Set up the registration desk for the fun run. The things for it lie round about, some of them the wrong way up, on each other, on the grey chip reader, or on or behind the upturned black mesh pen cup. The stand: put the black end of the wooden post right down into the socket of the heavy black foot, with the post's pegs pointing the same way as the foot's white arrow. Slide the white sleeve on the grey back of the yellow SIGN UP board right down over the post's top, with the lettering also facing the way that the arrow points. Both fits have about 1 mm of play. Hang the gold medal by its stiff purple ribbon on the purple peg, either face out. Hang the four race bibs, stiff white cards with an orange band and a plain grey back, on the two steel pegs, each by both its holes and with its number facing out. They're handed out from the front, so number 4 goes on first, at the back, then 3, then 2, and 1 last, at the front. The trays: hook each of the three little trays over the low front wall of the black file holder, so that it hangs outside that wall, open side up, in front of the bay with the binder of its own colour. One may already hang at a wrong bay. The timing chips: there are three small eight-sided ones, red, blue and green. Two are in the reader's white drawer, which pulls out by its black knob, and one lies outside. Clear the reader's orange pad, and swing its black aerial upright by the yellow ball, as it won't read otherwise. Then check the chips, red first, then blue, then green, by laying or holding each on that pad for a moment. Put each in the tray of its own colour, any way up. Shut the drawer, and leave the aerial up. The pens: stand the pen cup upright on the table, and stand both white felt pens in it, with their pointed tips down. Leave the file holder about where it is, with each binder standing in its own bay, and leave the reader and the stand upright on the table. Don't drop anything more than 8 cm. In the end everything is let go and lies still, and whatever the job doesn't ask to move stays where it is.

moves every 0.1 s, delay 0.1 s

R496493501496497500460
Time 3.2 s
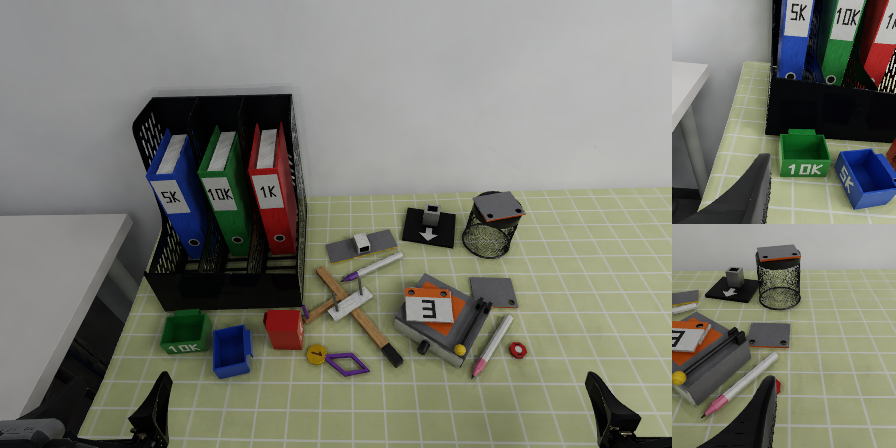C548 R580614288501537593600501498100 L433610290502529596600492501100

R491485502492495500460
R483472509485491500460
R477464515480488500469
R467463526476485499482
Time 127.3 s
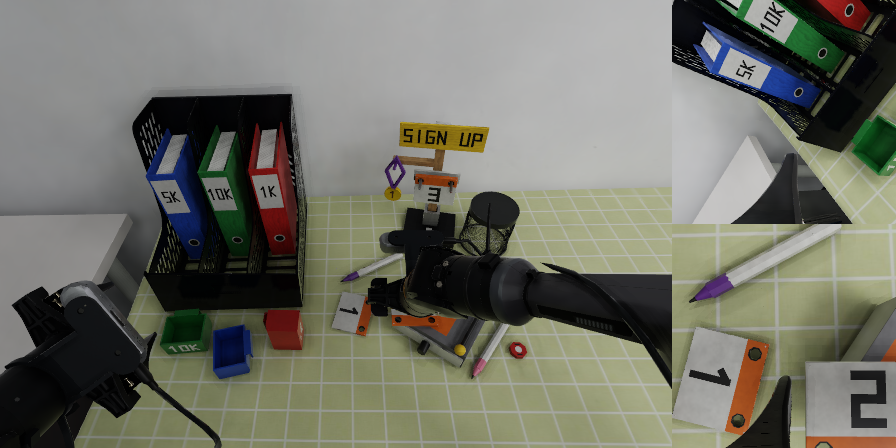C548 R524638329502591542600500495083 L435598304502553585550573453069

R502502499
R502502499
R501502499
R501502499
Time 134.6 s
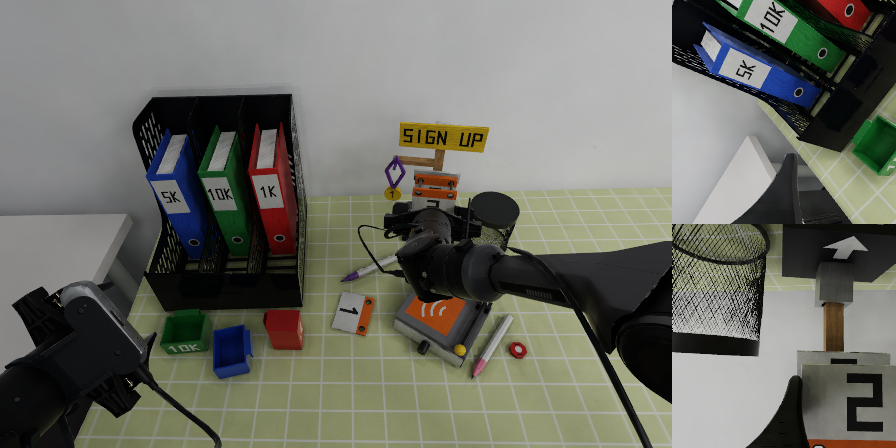C548 R537620364524545586403506523072 L435598304502553585550573453069

hold
R500501502501501501500
R501501503
R501501504502501501500
R501502505
R500503504
R499504502
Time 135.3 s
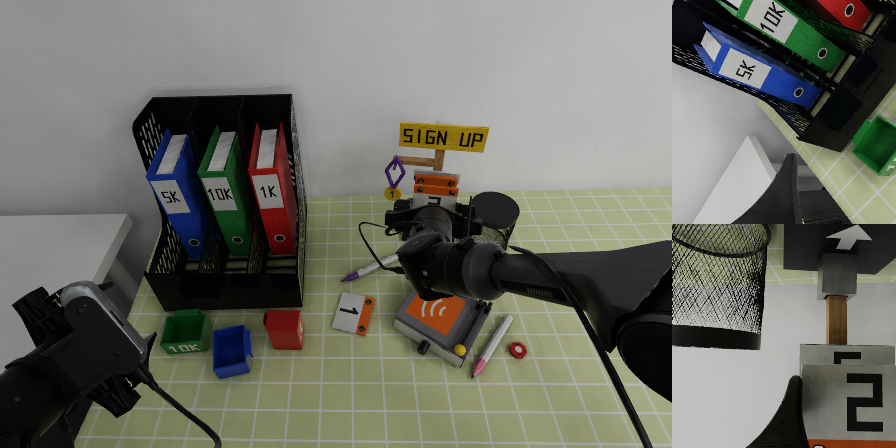C548 R537619365524543587403505524072 L435598304502553585550573453069

R499506501
R499506501
R499507500
R500505500
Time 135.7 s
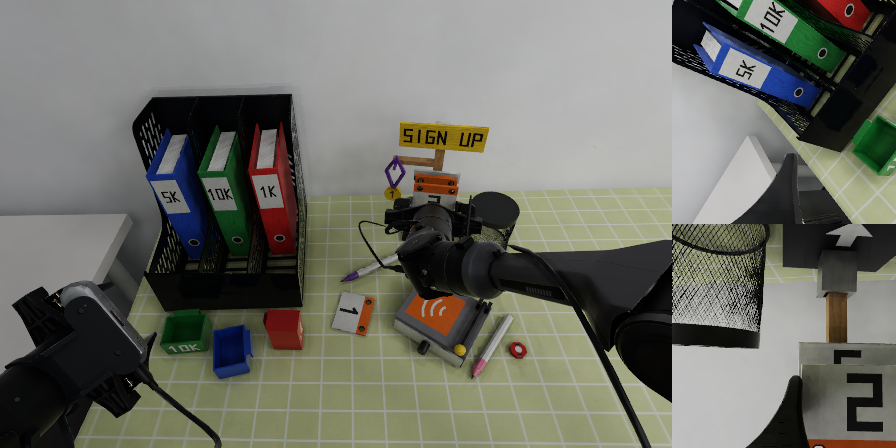C548 R537619365524543587403505524072 L435598304502553585550573453069

R500503500
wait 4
R499501499
R497502499
R497502499
R498501499
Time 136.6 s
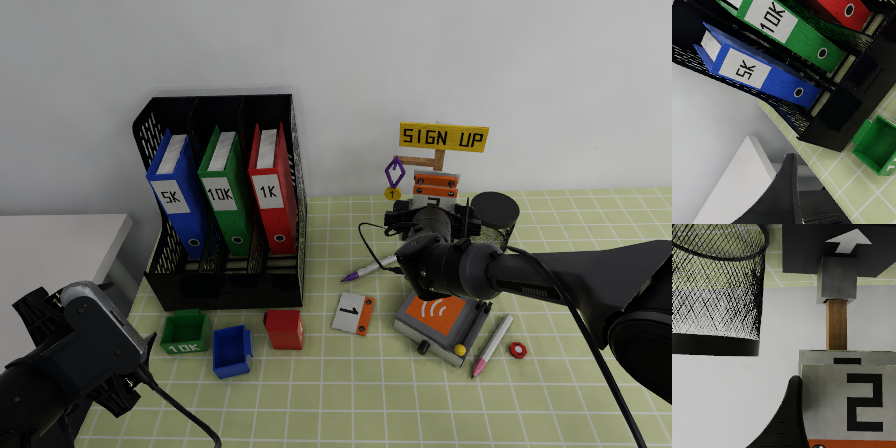C548 R537620365524543587403505525072 L435598304502553585550573453069

R497499499
R497499499
R498499499
hold
R499499500
R498499500
R498499500
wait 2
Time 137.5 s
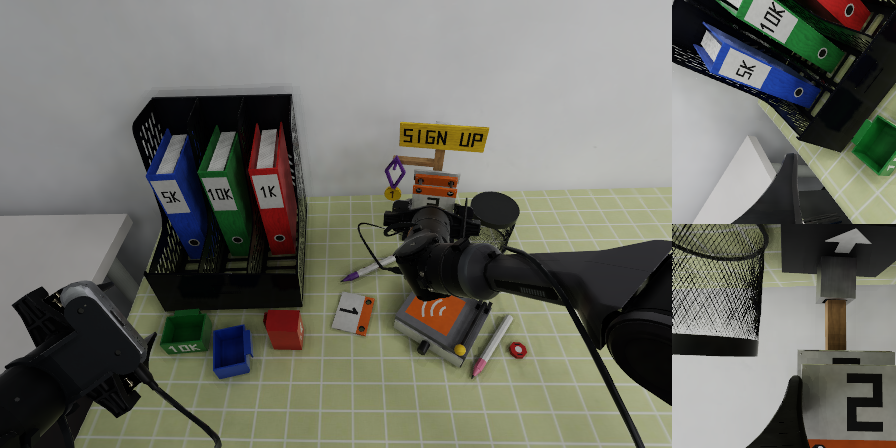C548 R537620366525543587403505525072 L435598304502553585550573453069

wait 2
R501500501499501500500
R503500503
R503500504
R503502505
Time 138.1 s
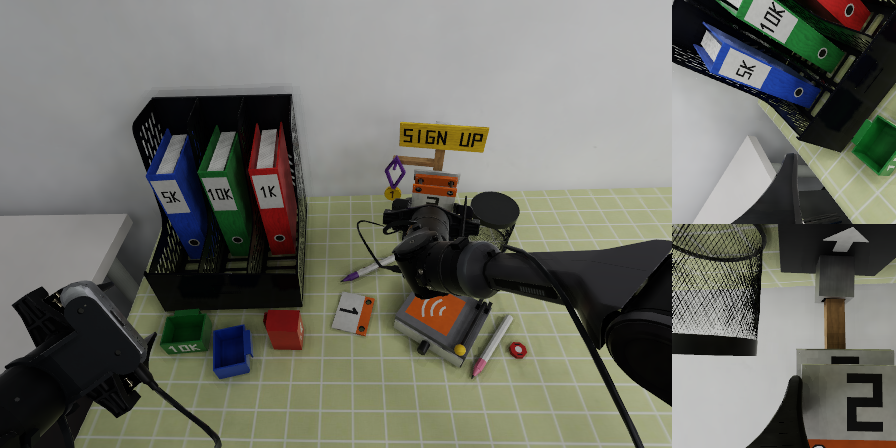C548 R537620366525543587403504526072 L435598304502553585550573453069

R503502505
R503502505
R505503508
R505503511
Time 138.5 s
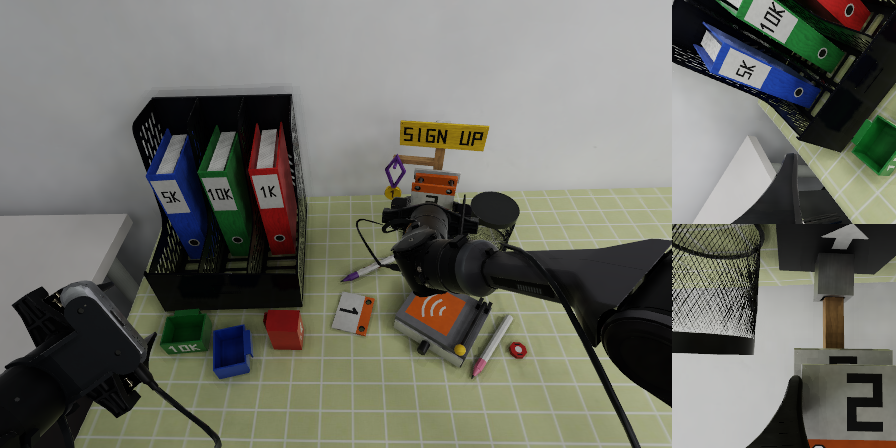C548 R537620367525543587403505526072 L435598304502553585550573453069

R506504514
R506504515
R504504513
R503503511
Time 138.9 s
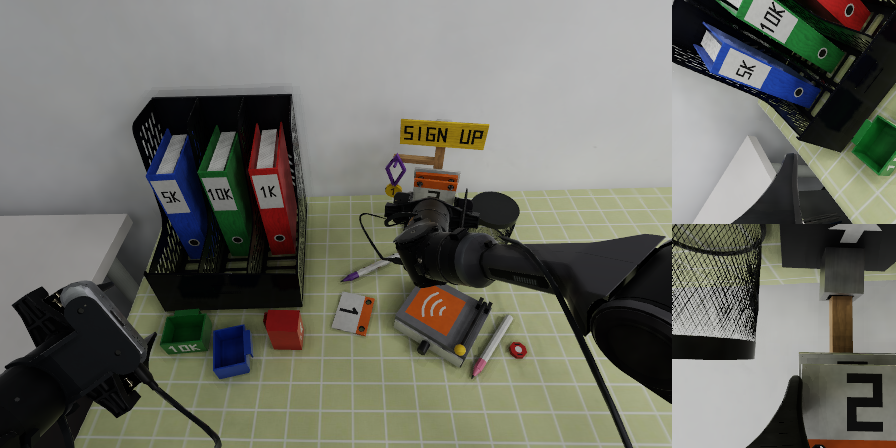C548 R538620370526543586404505526072 L435598304502553585550573453069

R502502507
R501501504
R501501503
R501501503
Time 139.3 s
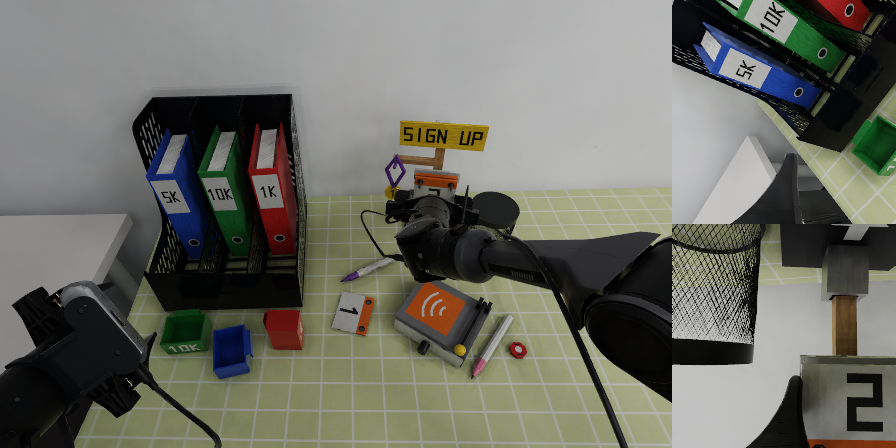C548 R539621372526543586404505526072 L435598304502553585550573453069

R501501503
R501501502
R500501502
hold
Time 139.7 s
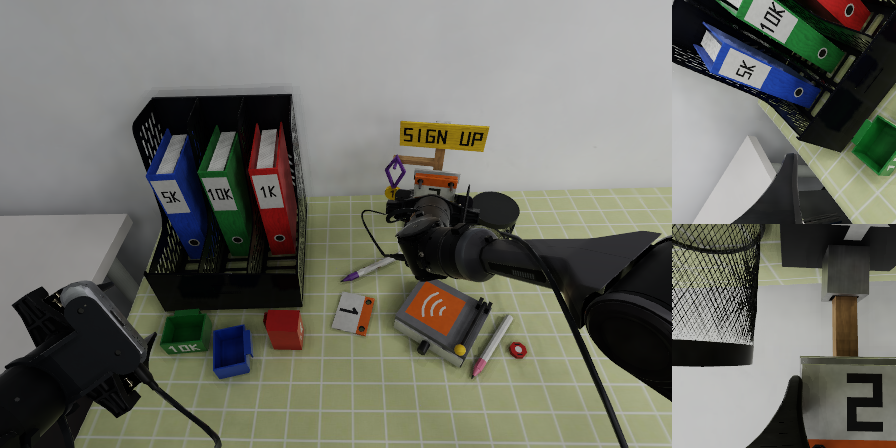C548 R539621372525544586404505526072 L435598304502553585550573453069

hold
hold
hold
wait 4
R500500500501500500514
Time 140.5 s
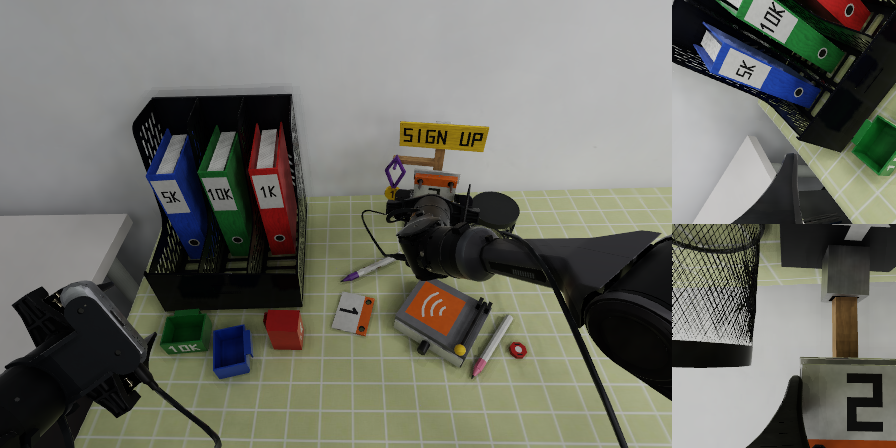C548 R539621373525544586403505525072 L435598304502553585550573453069

R500500500501500500512
R500500499501500500506
R501501499
R501502498
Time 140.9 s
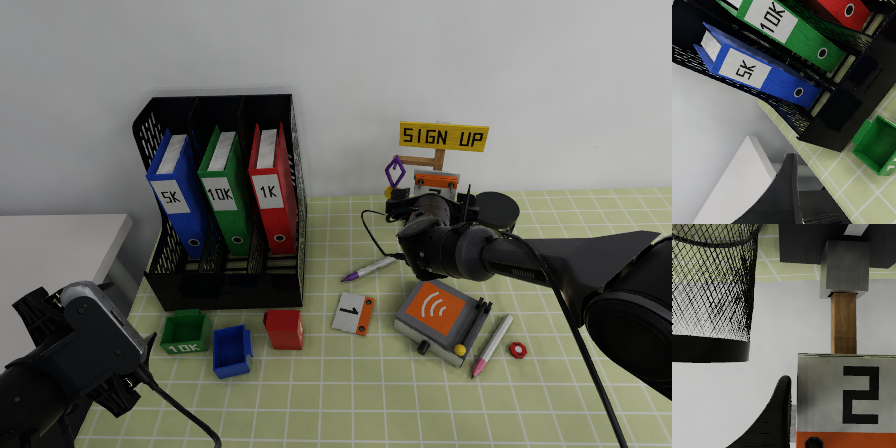C548 R539621373524543587403506524083 L435598304502553585550573453069

R501502498
R501502498
R501502498
hold
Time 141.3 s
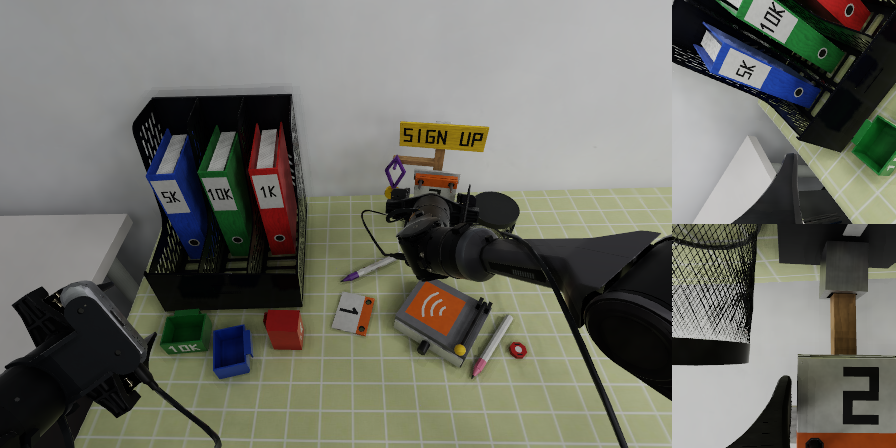C548 R539621373524543587403505525083 L435598304502553585550573453069

hold
hold
hold
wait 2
R496495490 L508497507495504502517
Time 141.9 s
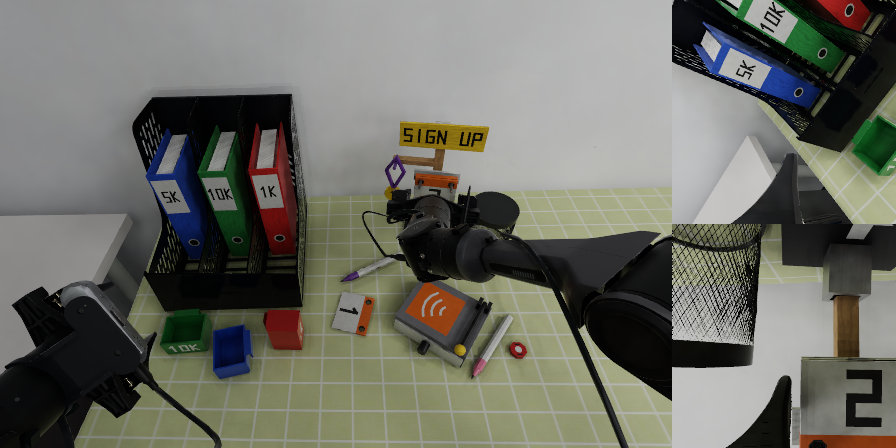C548 R539621373525543587403505525083 L435598304502553585550573453069

R492490479 L515494515491507503517
R499481469499503504500 L529494528484512506509
R507474464499506508500 L540497538478516508500
R531471463498514516500 L551506543474518510500
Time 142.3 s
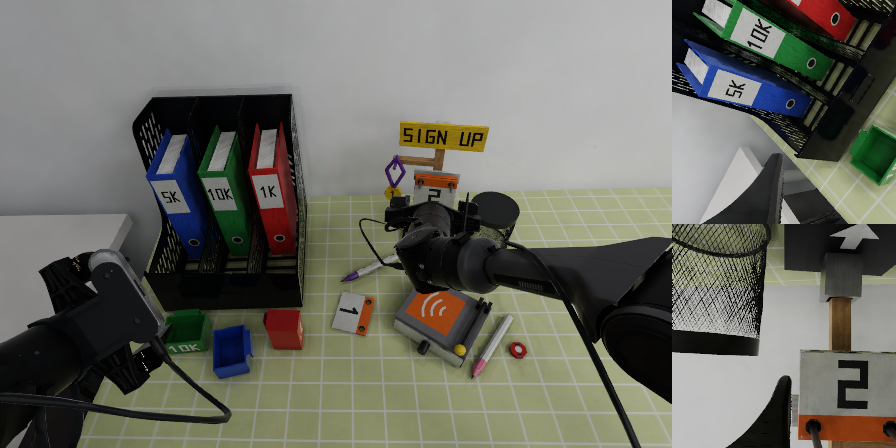C548 R538619366525544586404505526083 L440596310506563577543568441086

R550471463498521521500 L557514543473520511500
R562474461498525527500 L561524537474520511500
R566477459498528530500 L562531532474520511500
R561482454498528532500 L562537524476520511500
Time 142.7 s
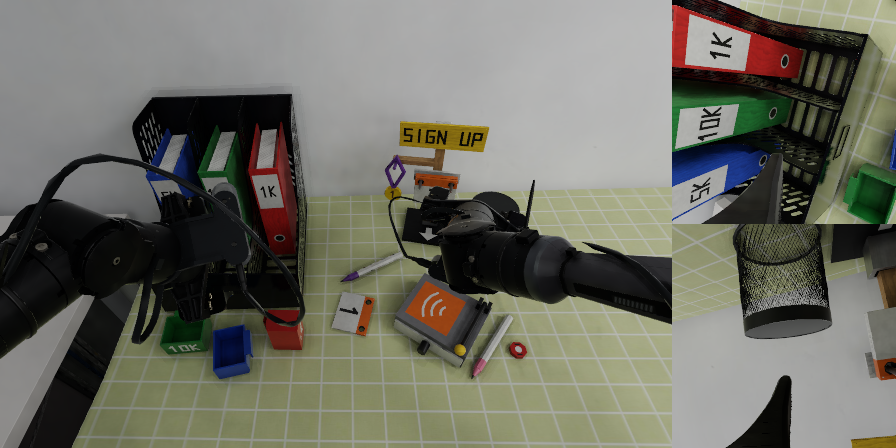C548 R553610353533552579412486546083 L459602325511584553520550416086

R554486451499527534500 L562541518477520511500
R545491448500525534500 L560546510478520510500
R539494447502525535500 L559549504478520510500
R531497447503524536500 L553549497480518509500
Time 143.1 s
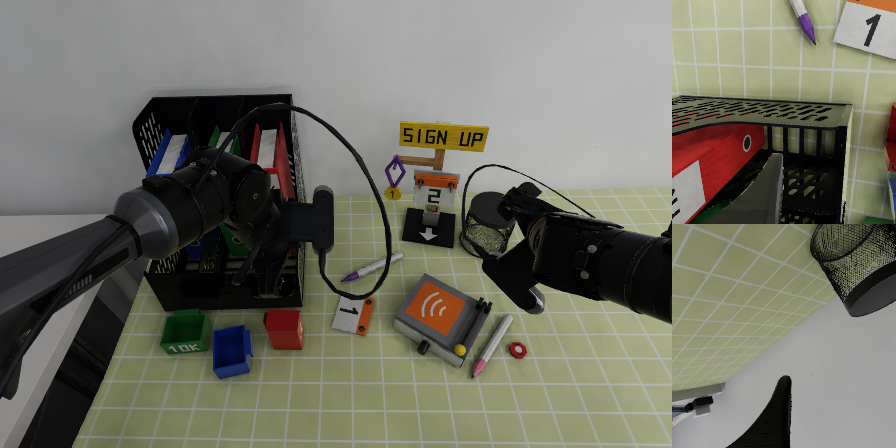C548 R572605336537564567440461570083 L479616332509596528495528404086

R525499447504524536500 L548547492482517509500
R518501448505524536500 L537538490486514507500
R513503449506523536500 L527529490489511506500
R507505452508523536500 L517518491492508504500
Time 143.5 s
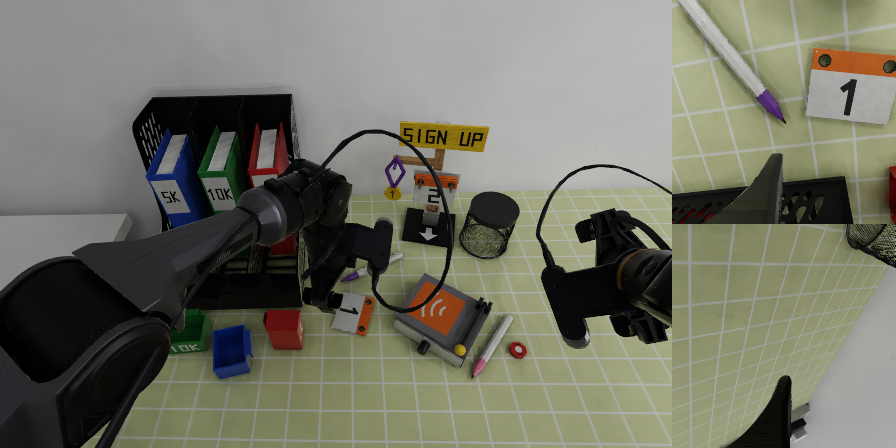C548 R582605317530574560481443580083 L494632332504599510477510403086

R502506454509522537500 L512511492494506503500
R497507460510521535500 L507505494496504502500
R493506465510520534500 L503501495497502501500
R492504475509516527500 L501499495
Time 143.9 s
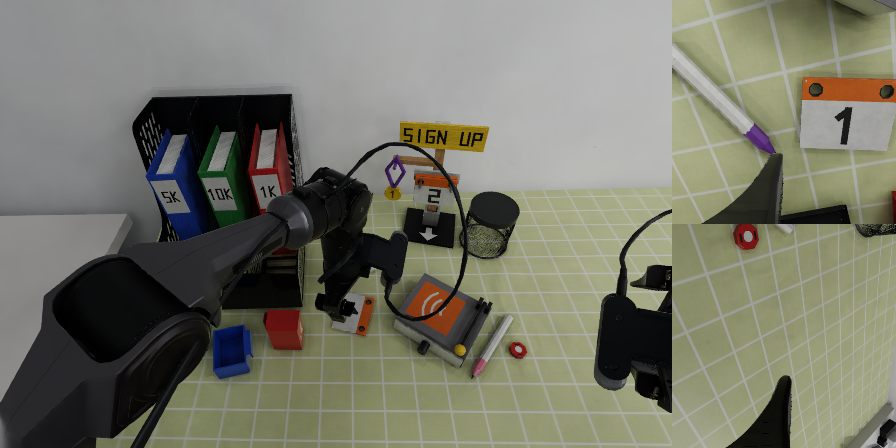C548 R584608300518578559523438575083 L498636331501600505472505404086

R491502484508512522500 L501498495
R492499492507508515500 L501498496
R494498497507506512500 L501498496
R495496501506503508500 L501499496
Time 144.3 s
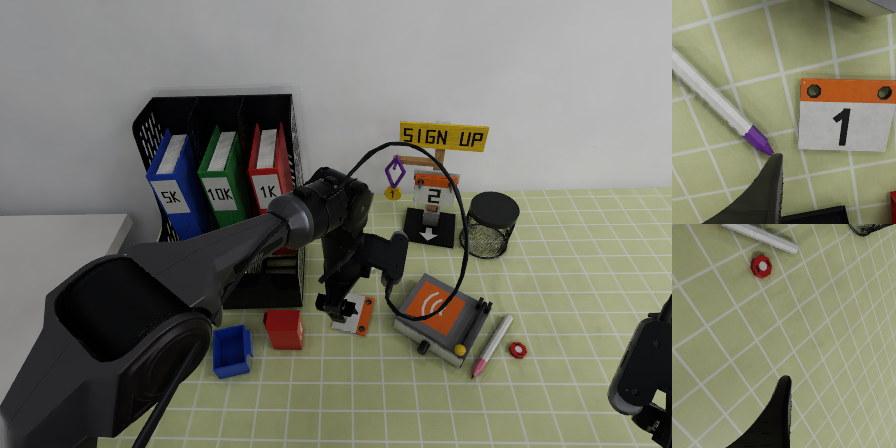C548 R582610293510577563547441566083 L498636330501600503472504404086

R496495503505502505500 L501500497
R496494505504500503500
R497494505504500502500
R497494505504499501500
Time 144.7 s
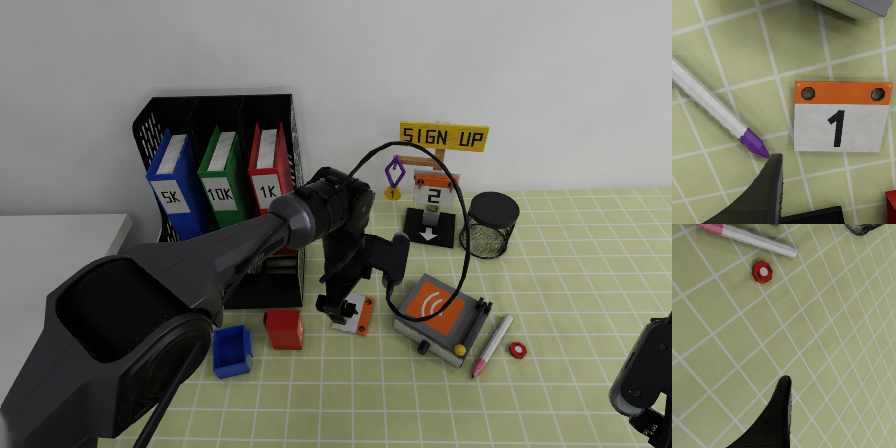C548 R582611292508577563550442564083 L498636330501600503471503404086

R497494505504499502500
R498494504503500502500
R498496503
R499497502
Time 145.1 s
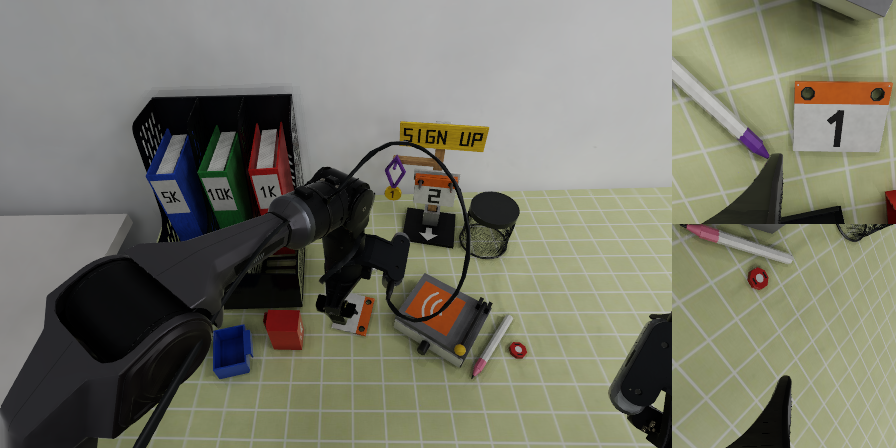C548 R581610293507576565551441563083 L498636329501600503471503404086

R500497501
R500498501
R500498501
hold
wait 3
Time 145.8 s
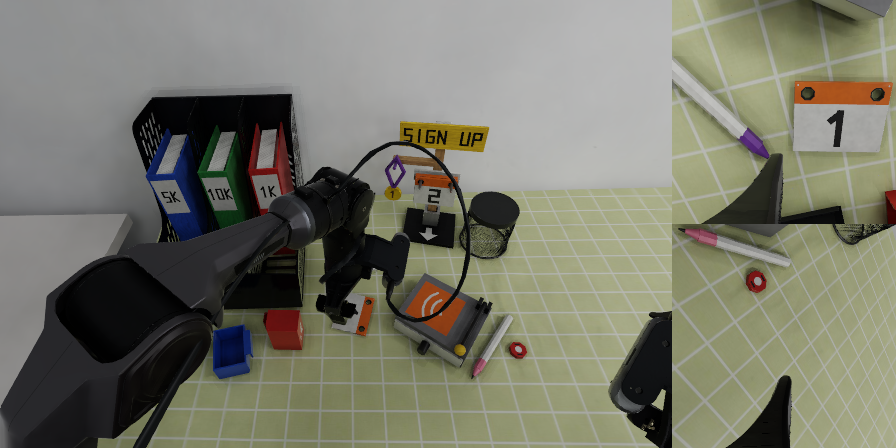C548 R581609293507575566551441563083 L498636329501600503471503404086

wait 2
L500506500
L500512500
L500522500
L500531500499501501500
L500531500
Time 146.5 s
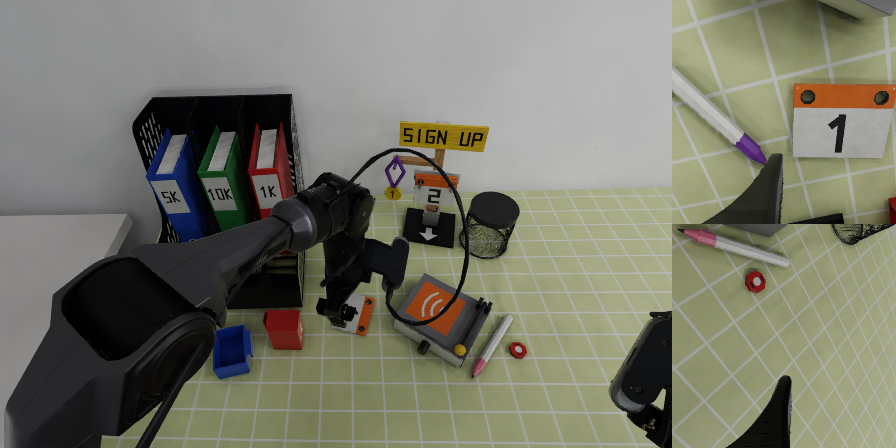C548 R581609293507575566551441562083 L498639329500600502471502404086

L500527500
L500519500
L500513500
L499508500
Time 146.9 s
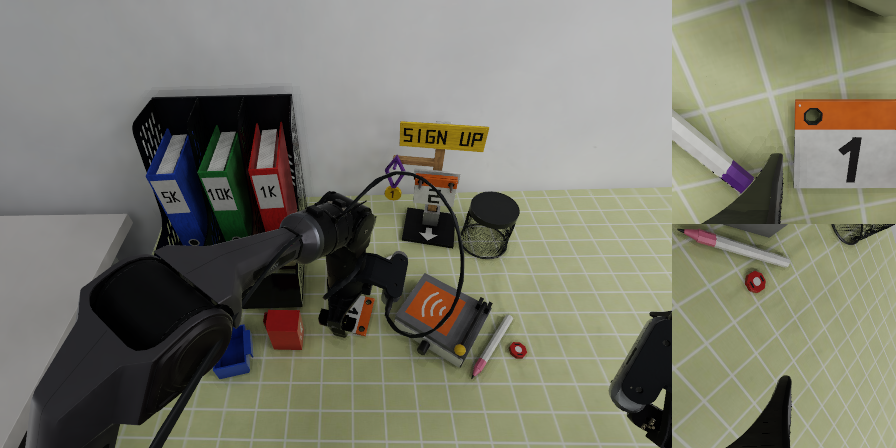C548 R581609293507575566551441562083 L498647329500600501471501404086

L499505499
L499504499
L499503499
L499503499
L499504499
L499503499
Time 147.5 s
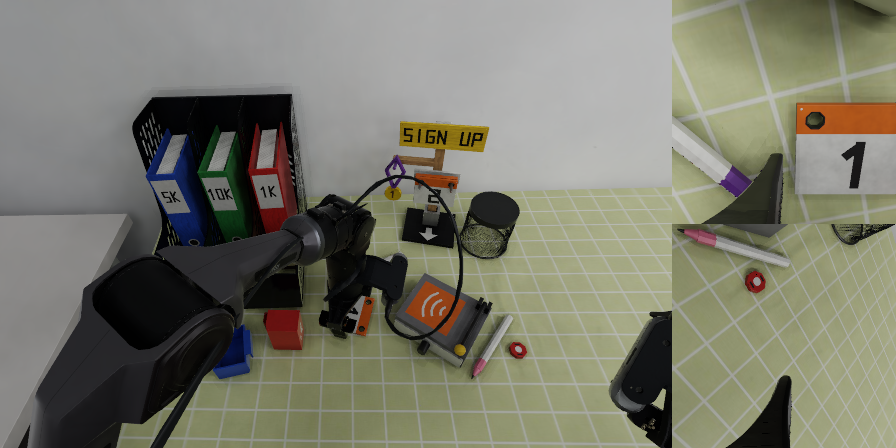C548 R581609293507575566551441562083 L498648329500600501471501404086

hold
hold
hold
L499501499499500500495
L499501499499500500495
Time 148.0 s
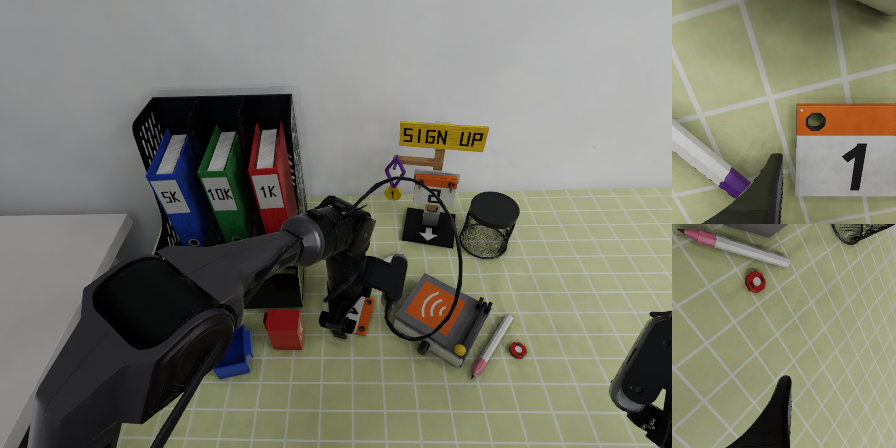C548 R581609293507575566551441562083 L498648329500600502470502404085

L499501499499500500491
L499501499499499500491
L499501499499499500491
L499500499500500500491
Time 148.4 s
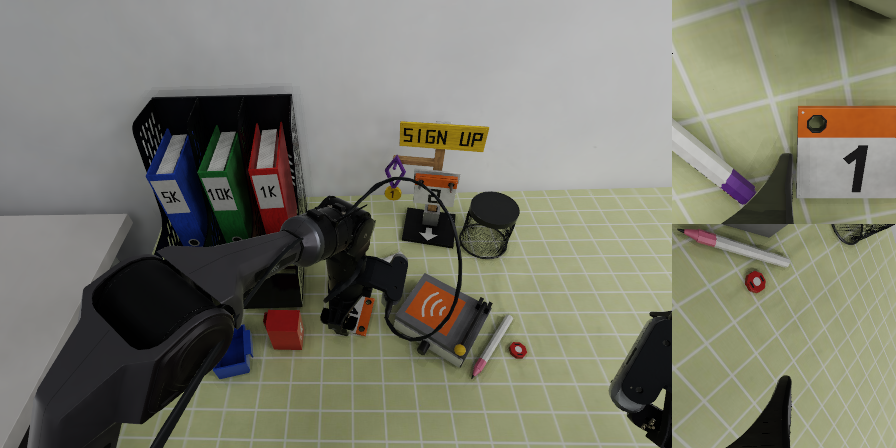C548 R581609293507575566551441562083 L498648330501600502470502405073

L499500500500500500491
L499501499500500500495
L499501499500500500495
L500500499500500500495
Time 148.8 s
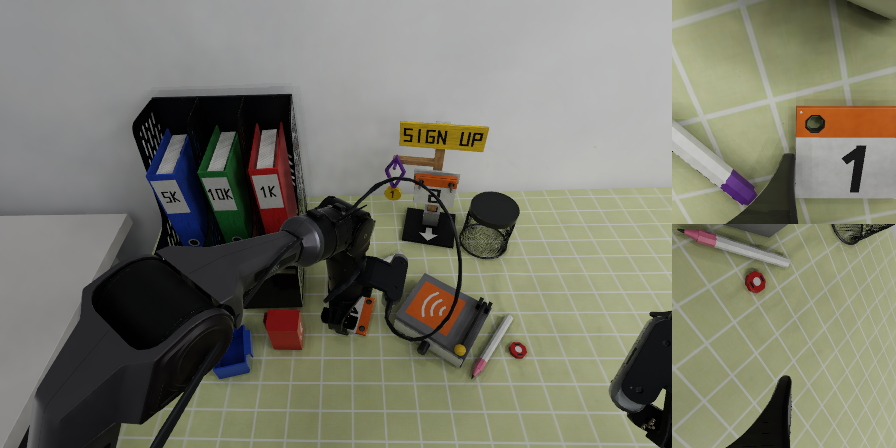C548 R581609293507575566551441562083 L498648329501600502470502405072

L499500500500500501505
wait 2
L499488501
L498475501
L510467498503498494500
L524459498507496487500
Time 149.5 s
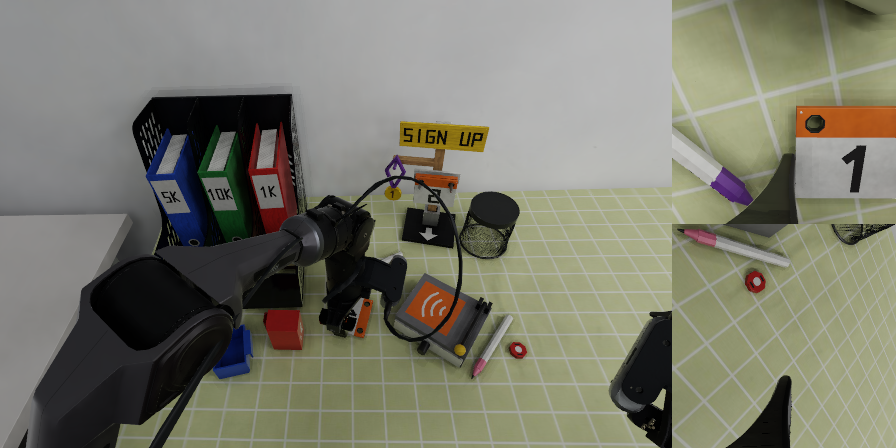C548 R581609293507575566551441562083 L498647328499600500470500405072

L541460496513490477500
L553465492516485469500
L553466492517481465500
L549462493518478463500
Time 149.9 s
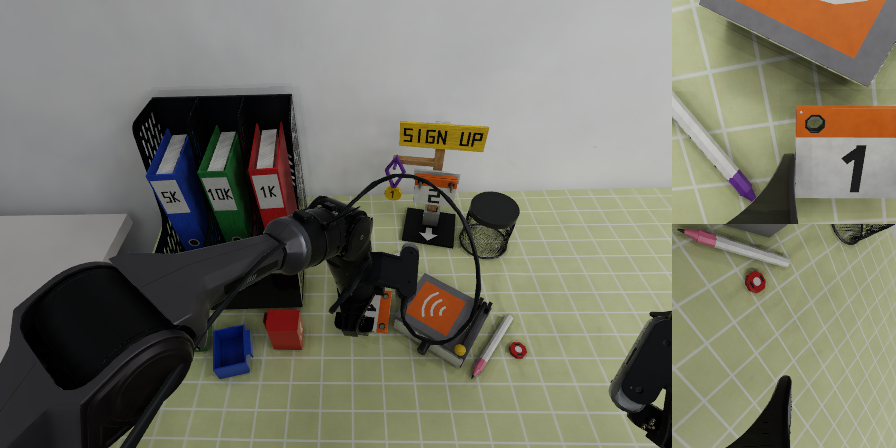C548 R581609293507575566551441562083 L508639324520597511482514403072

L540458500518475462500
L534454506517473462500
L529453518517472463500
L527451526516471463500
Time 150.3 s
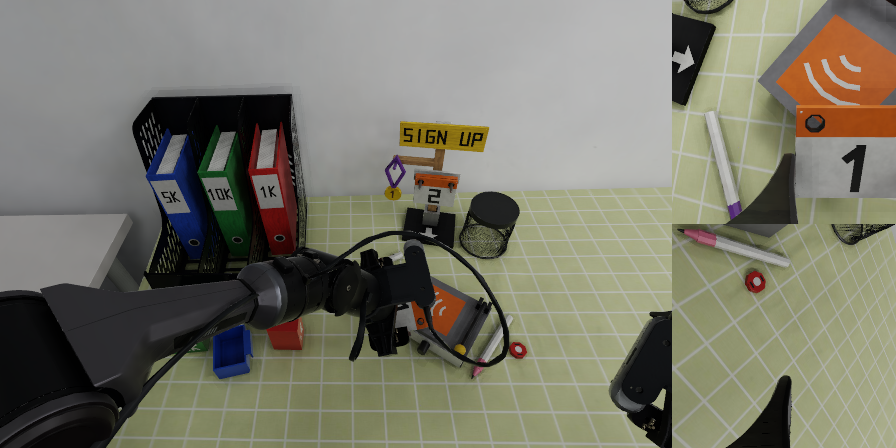C548 R581609293507575566551441562083 L520631322547581535516531406072

L525452536516470464500
L525453543516470464500
L526459551516469464500
L527466556515469465500
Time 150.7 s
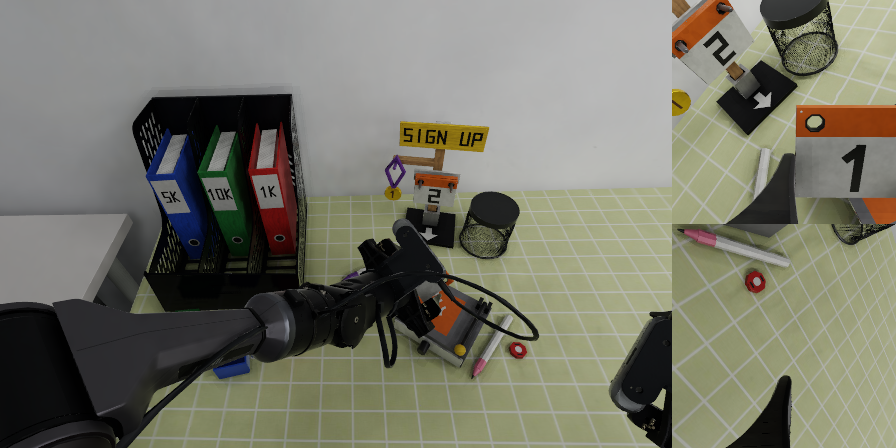C548 R581609293507575566551441562083 L528621332555555563556532423072

L524471556516469465500
L519476554516469465500
L510483545517470467500
L503487538517471468500
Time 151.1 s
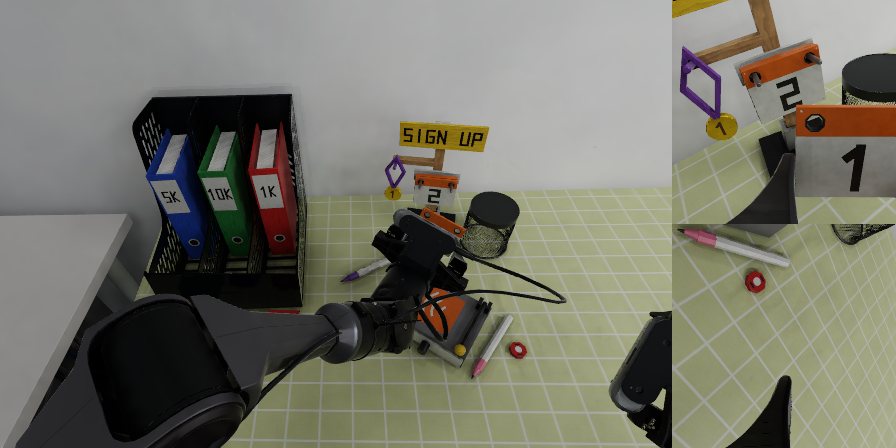C548 R581609293507575566551441562083 L536619349543527586586517451072

L500489534514478476500
L500488534511484482500
L502485528507492489500
L502483523506496492500
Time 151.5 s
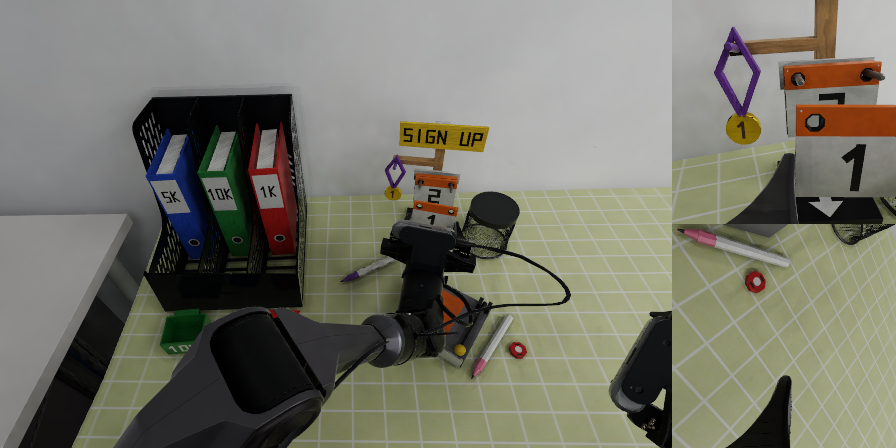C548 R581609293507575566551441562083 L537622360526510596596502473072

L501482516505498495500
L501483509504499496500
L502483505504499497500
L503483503503500497500
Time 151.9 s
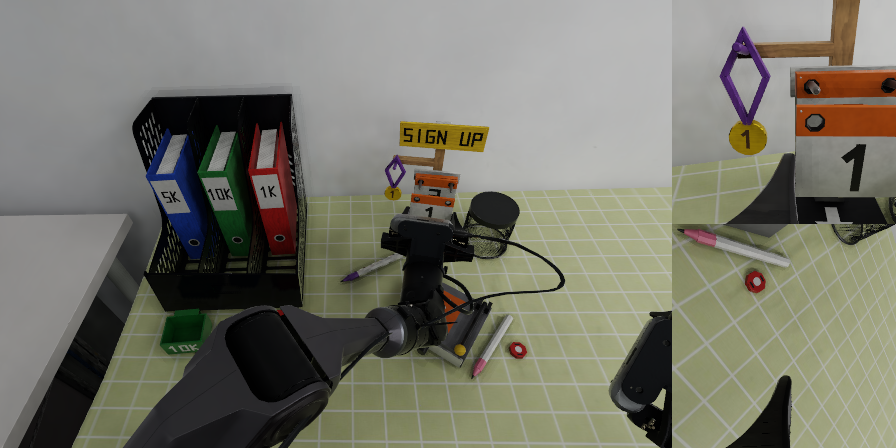C548 R581609293507575566551441562083 L537622364524507597597499476072

L503483503503500497500
L502483503503500497500
L502485503503500497500
L501488502502500498500
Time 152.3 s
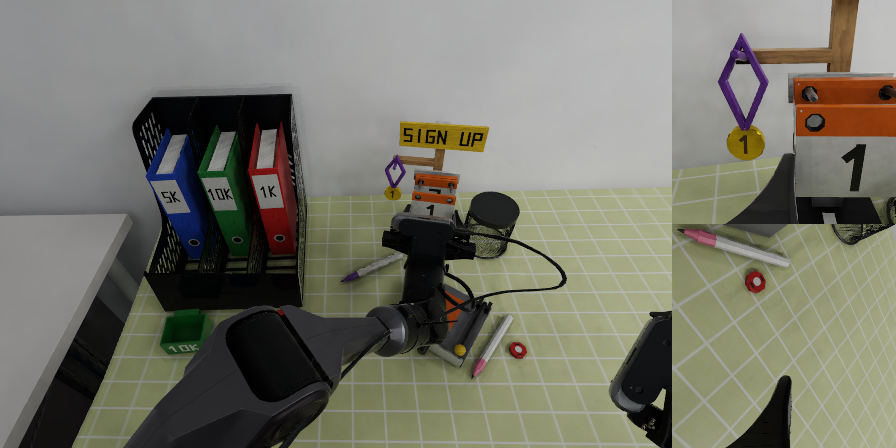C548 R581609293507575566551441562083 L537621364524506597597498476072

L500491502
L500493501
L500495500
L500497500
